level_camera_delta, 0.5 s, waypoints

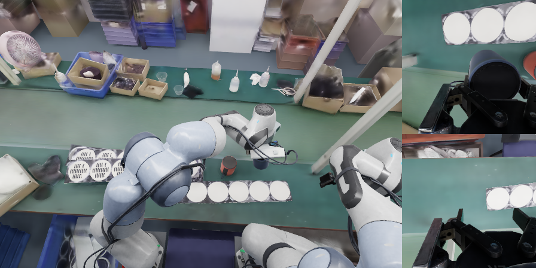R 573 859 313, -6 100 1, -100 -6 5, 88. L 321 924 491, 22 98 -3, -98 22 2, 79. Camera 1123, 2 83 55, 100 -3 0

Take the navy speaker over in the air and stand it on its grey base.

R505504489499499493500 L576582514504503526459
